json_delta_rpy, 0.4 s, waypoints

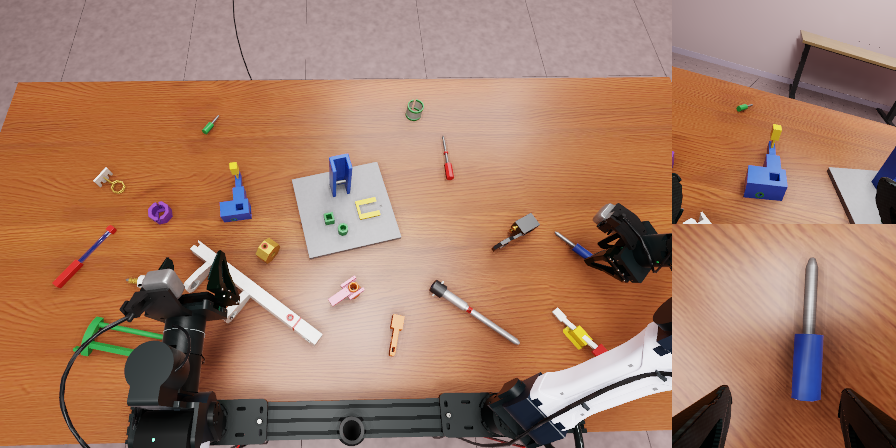R 283 -495 54, 26 29 -92, 68 -73 -4, 51. L 241 252 192, 100 1 -9, 3 -97 25, 91. Camera 58 35 795, 37 -1 -93, -2 -100 1

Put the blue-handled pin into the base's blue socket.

{"right": {"position": {"x": 7.3, "y": -6.4, "z": 2.3}, "rotation": {"roll": -0.1, "pitch": -1.9, "yaw": 0.1}, "grip": 0.55}}
